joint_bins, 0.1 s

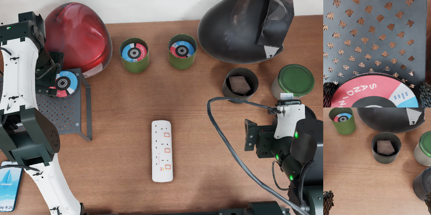R joints 1 41 57 -56 0 0, 226 -245 292, 77 0 -64, 1 -100 0, 91. L joints 9 131 125 -84 -5 -76, 433 340 150, 1 8 -100, 100 -9 0, 91. Camera 42 10 909, 36 0 -93, -4 -100 -1

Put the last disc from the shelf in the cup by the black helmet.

128 128 128 128 128 128 255 128 128 128 128 128 128 255
